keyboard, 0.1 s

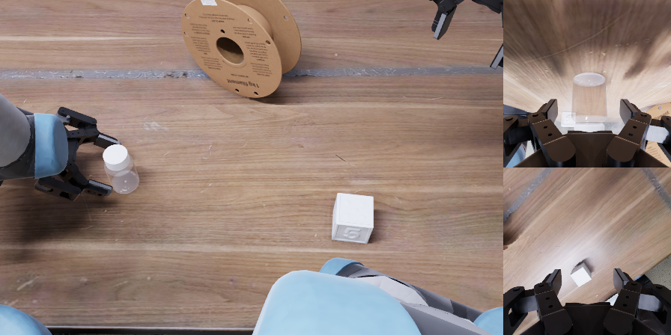R 244 412 451, -2 100 2, 76 2 -64, 62. L -221 676 460, 82 57 -1, 1 0 100, 74. Camera 722, 0 83 56, 100 0 0

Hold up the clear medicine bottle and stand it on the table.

L> d1 f2
